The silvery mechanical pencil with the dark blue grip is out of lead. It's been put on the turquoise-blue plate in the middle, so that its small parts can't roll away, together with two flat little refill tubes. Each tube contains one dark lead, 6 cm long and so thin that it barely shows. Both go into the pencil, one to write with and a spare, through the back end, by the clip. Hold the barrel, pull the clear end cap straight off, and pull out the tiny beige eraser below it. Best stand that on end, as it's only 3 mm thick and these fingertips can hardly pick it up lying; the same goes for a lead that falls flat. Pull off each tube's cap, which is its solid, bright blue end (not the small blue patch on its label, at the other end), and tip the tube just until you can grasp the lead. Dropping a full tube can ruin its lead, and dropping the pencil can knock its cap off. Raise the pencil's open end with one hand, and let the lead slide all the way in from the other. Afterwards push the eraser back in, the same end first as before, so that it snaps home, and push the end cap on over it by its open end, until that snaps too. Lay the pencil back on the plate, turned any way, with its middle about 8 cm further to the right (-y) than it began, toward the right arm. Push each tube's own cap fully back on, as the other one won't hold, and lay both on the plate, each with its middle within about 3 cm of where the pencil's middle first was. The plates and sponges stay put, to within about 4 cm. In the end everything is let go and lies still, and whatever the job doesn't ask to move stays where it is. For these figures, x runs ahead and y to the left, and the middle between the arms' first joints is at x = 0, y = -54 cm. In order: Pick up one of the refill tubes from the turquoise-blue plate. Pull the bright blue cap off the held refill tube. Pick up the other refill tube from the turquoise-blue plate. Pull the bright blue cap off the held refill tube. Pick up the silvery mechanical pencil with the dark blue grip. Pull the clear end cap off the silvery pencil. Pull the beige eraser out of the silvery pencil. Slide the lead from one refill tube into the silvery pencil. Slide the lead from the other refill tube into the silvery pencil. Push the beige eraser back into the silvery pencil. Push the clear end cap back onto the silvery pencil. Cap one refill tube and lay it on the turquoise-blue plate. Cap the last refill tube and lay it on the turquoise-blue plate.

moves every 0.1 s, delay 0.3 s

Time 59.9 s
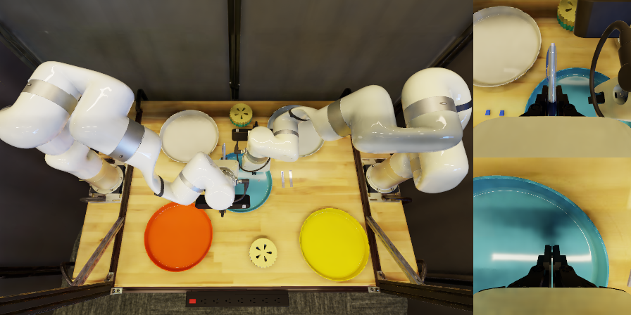C568 R518749332499600500400499499001 L489723333499579562600500501010

R500502500
hold
hold
hold
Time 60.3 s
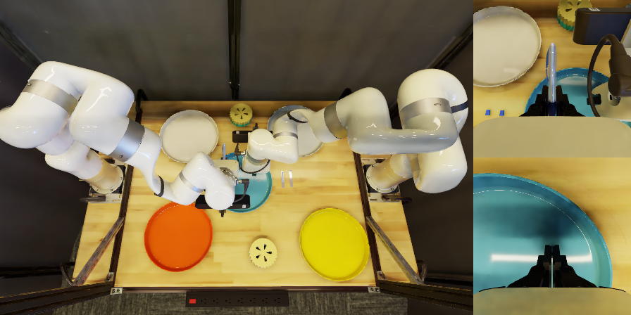C568 R518751332500600500400500499001 L489723333499579562600500501010

hold
hold
R500501500
hold
hold
hold
hold
hold
R500501500
hold
hold
hold
hold
R500501500
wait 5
R500501500500500500519
R500501500500500500519
R500500500500500500514
hold
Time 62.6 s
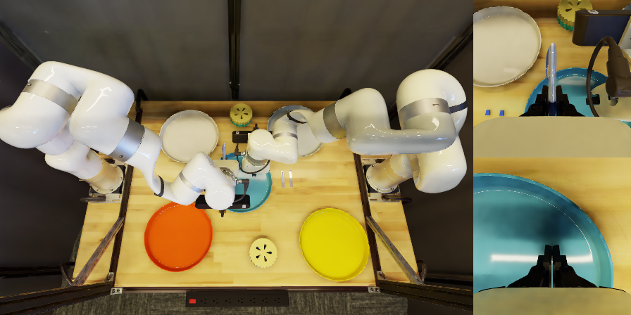C568 R518752332500600500400500499005 L489723333499579562600500501010

hold
hold
hold
hold
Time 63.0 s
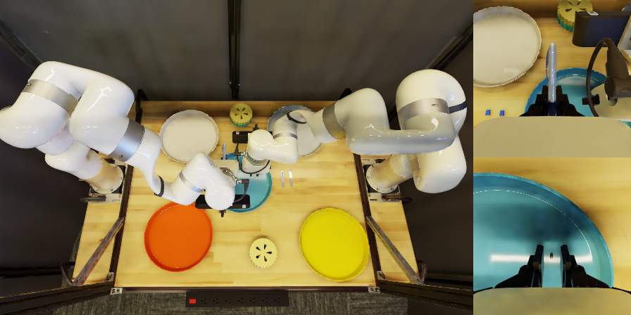C568 R518752332500600500400500499019 L489723333499579562600500501010

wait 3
R500499500
R500497500
R500491500
R501485500
R508481500499500500500
R515479500
R531484500497500500500
R544489500495500501500
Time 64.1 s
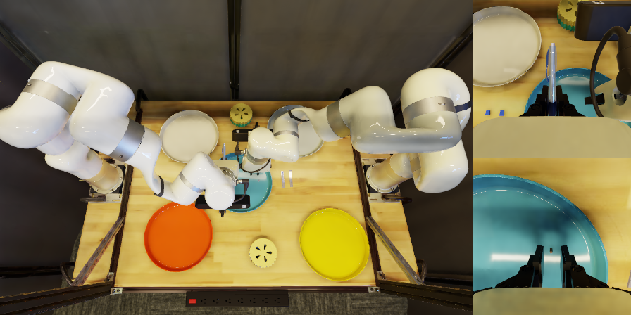C568 R520747331500600499400500499019 L489723333499579562600500501010

R550497501495501500500
R547501500496501499500
R537508500
R527513500499500500500
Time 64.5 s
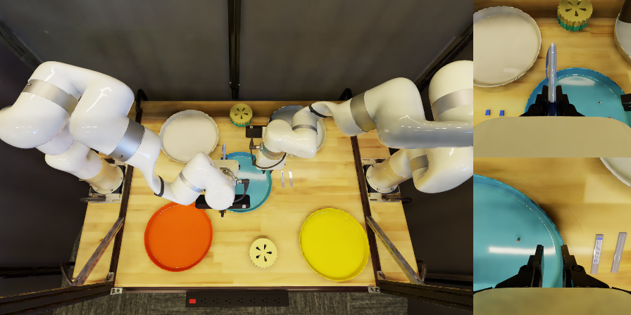C568 R535742331499600493400499499019 L489723333499579562600500501010

R517511500
R510508500
R503504500
R502502500
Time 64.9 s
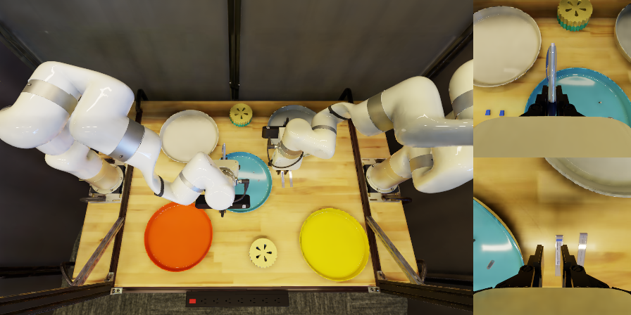C568 R547746331500600491400500499019 L489723333499579562600500501010

hold
hold
hold
R500503500
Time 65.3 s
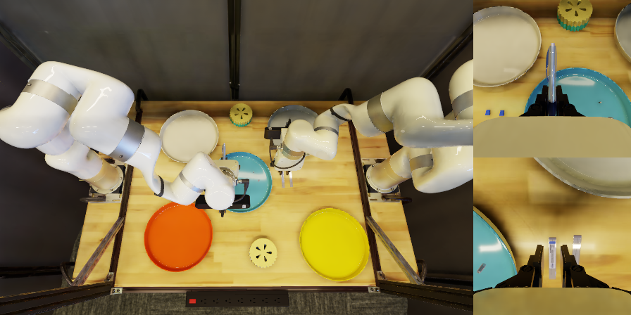C568 R547747331500600491400500499019 L489723333499579562600500501010

R500506500
R501512500
R501515500
R502512499
R501508499
R500504500
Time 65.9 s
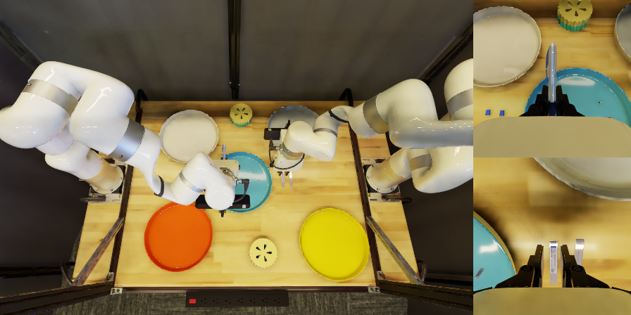C568 R547751331499600491400499499019 L489723333499579562600500501010

R500503500
R499501500500500500495
R500500500500500500495
R500500500500500500491
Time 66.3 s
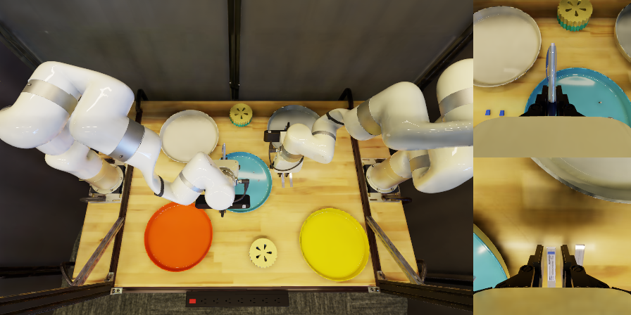C568 R547754331500600491400500499019 L489723333499579562600500501010

R500500500500500500492
R500500500500500500493
R500500500500500500495
R500500500500500500495
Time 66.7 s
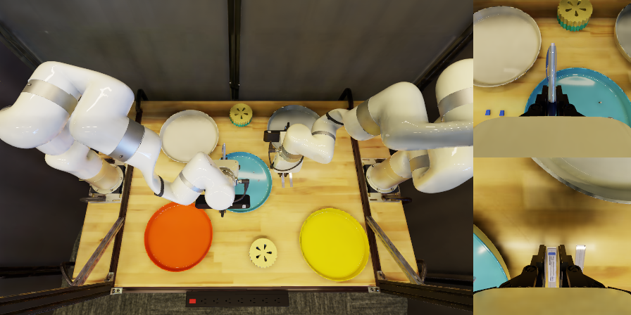C568 R547754331500600491400500499010 L489723333499579562600500501010

R500500500500500500495
R500500500500500500505
hold
hold
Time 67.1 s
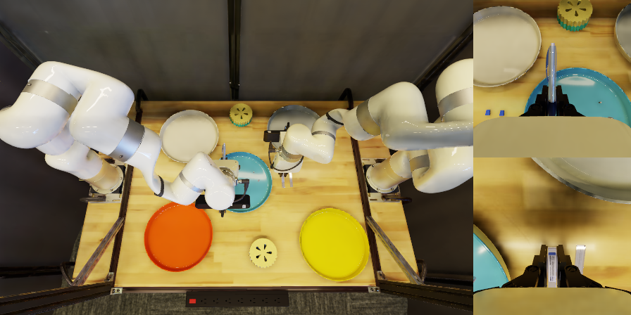C568 R547754331500600491400500499010 L489723333499579562600500501010

hold
R500498500
R500497500
R500490500
R500485500
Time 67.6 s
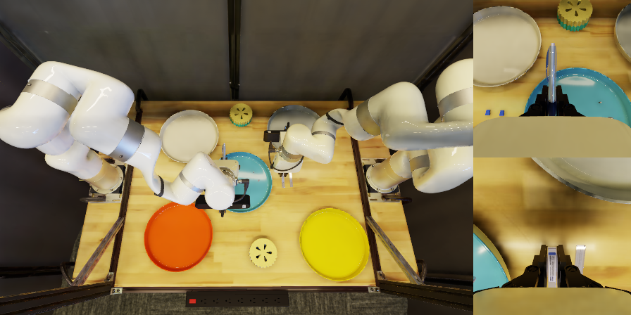C568 R547753331500600491400500499010 L489723333499579562600500501010

R495475503
R492468505500500502500
R478464513501500507500
R469465520502500509500
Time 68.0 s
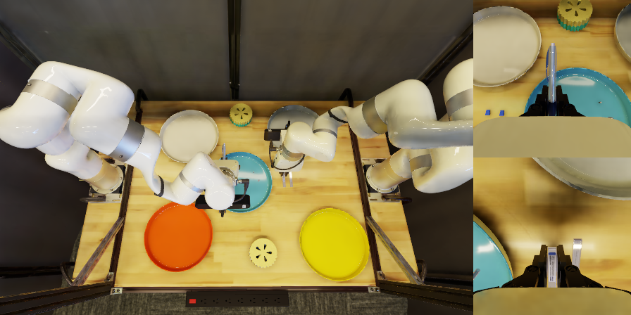C568 R548748331501600491400501499010 L489723333499579562600500501010

R463467525502500510500
R459468528502500511500
R458468529502500511500
R457469529502500511500
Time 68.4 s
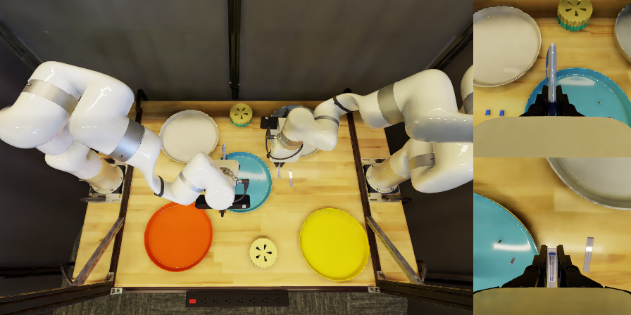C568 R537734339490599493401490498010 L489723333499579562600500501010

R457470529502500511500
R458470529502500510500
R459470529502500510500
R460471528502500511500
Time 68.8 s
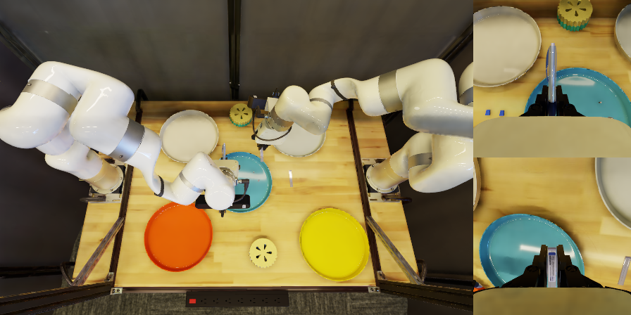C568 R519721351474597495403474497010 L489723333499579562600500501010

R464478522502500508500
R467484515502500506500
R470492506504500504500
R473498500505500501500
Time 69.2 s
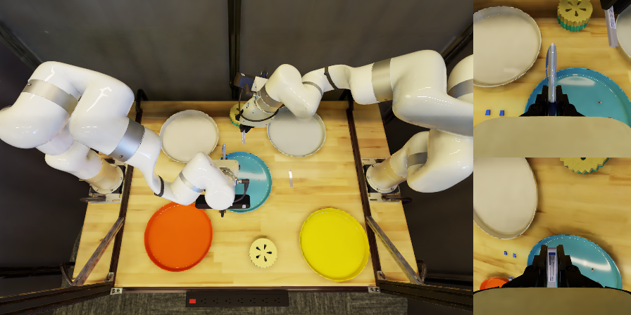C568 R503709362461592498408461495010 L489723333499579562600500501010

R478501495503499500500
R482502496502500500500
R489503496
R495502497
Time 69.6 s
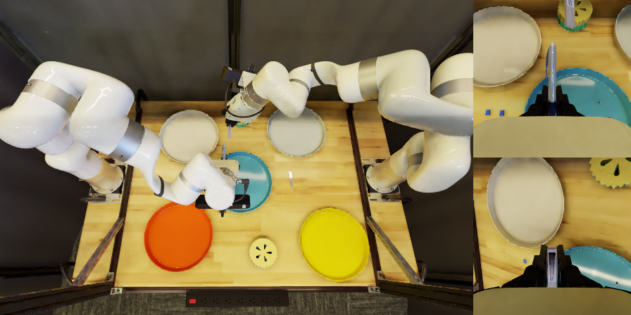C568 R492707363458591503410458493010 L489723333499579562600500501010

R498501499
hold
hold
hold
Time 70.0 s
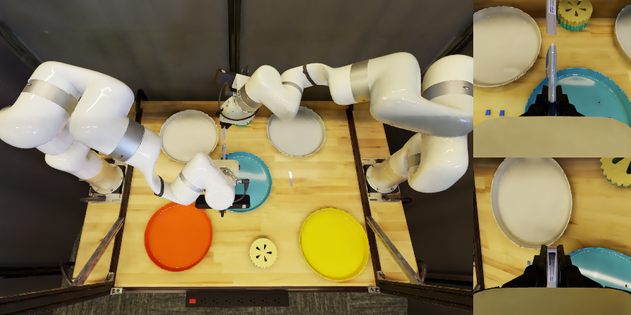C568 R489707362458591504409458492010 L489723333499579562600500501010

hold
R500500499
R500500499502500500500
R500500498503500500500
R501500497503500500500
R501499497504500500500
R500499497505500500500
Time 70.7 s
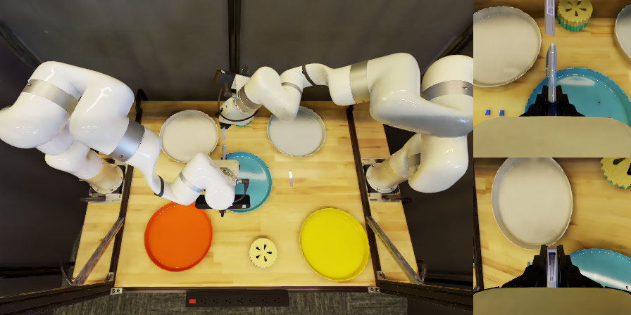C568 R489708361458591506409459492010 L489723333499579562600500501010

R500498498505500501500
R500498498504499501500
R501498499504500500500
R500498499504500500500
